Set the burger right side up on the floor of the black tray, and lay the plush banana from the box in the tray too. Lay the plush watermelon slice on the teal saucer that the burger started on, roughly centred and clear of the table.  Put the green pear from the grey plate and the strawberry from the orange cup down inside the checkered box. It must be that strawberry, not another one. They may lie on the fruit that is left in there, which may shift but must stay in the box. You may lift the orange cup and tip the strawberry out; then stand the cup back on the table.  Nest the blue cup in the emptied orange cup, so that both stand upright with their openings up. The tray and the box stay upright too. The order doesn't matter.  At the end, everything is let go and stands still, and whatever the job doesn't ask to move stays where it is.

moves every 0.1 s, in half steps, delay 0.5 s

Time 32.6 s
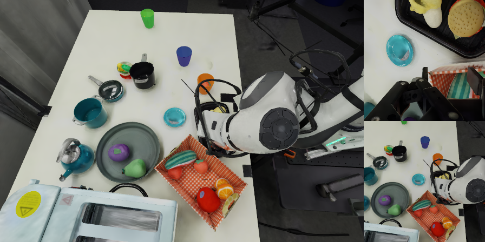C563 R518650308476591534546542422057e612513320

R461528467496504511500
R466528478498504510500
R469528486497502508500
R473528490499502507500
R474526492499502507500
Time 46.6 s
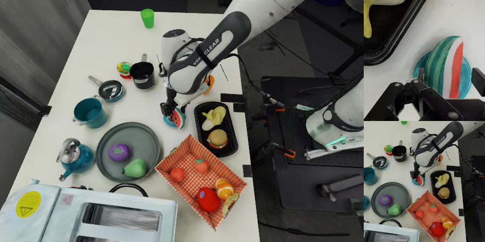C563 R493680344501596472425482437069e578539344

R504494500
R504494500
R504494500
R504496500
R506498499
R506498499
R507500501
R507500501
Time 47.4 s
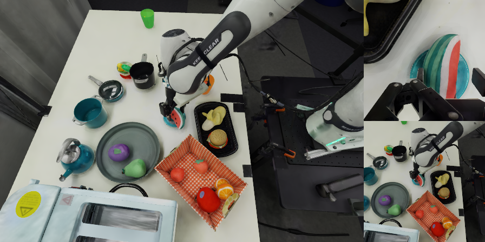C563 R492680344500596472425481437069e578539344

R506500499
R506500499
R504500500
hold
hold
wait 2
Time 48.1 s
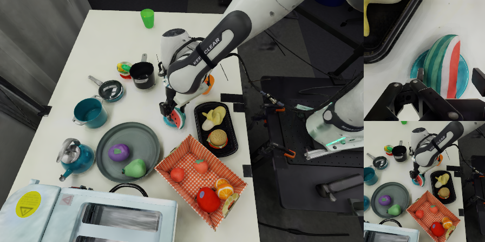C563 R492679344500596472425482437069e579538344

R500476509
R500452515
R503418525494506496500
R504396533488512492500
R517394552479520488519
R524400566470530483519
R530428574467534482515
R530452579467534482506
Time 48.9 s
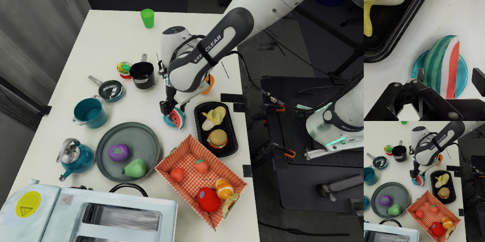C563 R493675345501596471425481436069e581536345

R520476563474528486500
R519490560474526486500
R516498559472526487500
R509506553473524488500
R510512564472526487500
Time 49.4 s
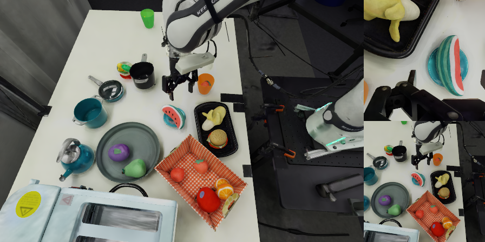C563 R499658356505591459417481447088e588530349

R512518569472528487500
R507520563474526488500
R507524567472526487500
R510526570471528485500
R505526564474526486500
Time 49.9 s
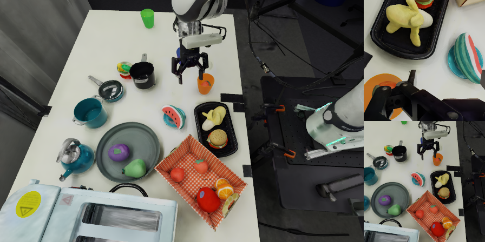C563 R508654369507583444409482463088e591532357

R508532569474528486500
R509536571473528484500
R505534564475526485500
R503538563475524485500
R498540554478522486500
